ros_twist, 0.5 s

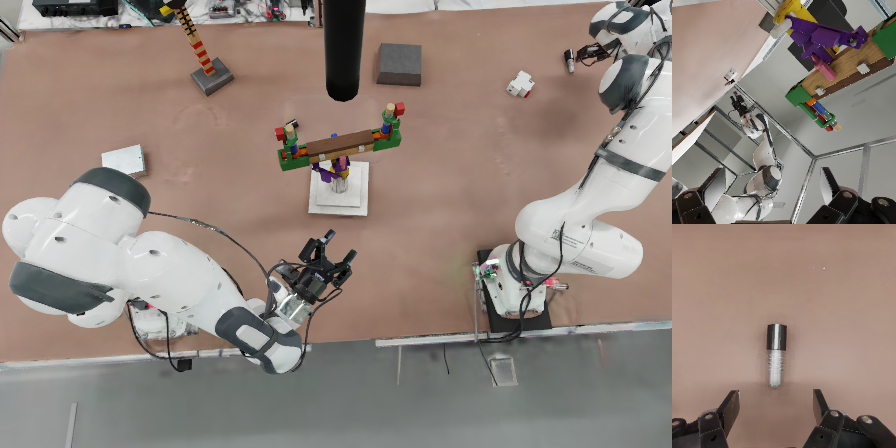R 691 -908 90, 35 -1 -94, 2 -100 2, 68. L 52 -21 263, 74 -67 11, 42 58 70, 84. Camera -177 11 1164, 29 -1 -96, -6 -100 0

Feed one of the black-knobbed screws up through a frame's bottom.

right_twist: {linear: {x: -0.001, y: 0.000, z: -0.003}, angular: {x: 0.00, y: 0.01, z: 0.01}}
right_gripper: {position: 0.068}
left_twist: {linear: {x: -0.001, y: 0.000, z: 0.000}, angular: {x: 0.00, y: 0.00, z: 0.00}}
left_gripper: {position: 0.084}
